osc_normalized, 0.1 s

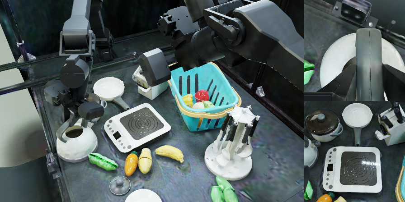R -36 -111 340, -8 74 -67, 99 11 0, 86. L -254 49 119, -40 -14 -90, -37 93 2, 17. Camera -300 -525 672, 35 65 -67, 88 -48 0

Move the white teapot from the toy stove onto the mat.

[0.000, 0.000, 0.000, 0.000, 0.000, 0.000, -1.00, 0.000, 0.002, 0.000, -0.001, 0.004, -0.001, -0.09]
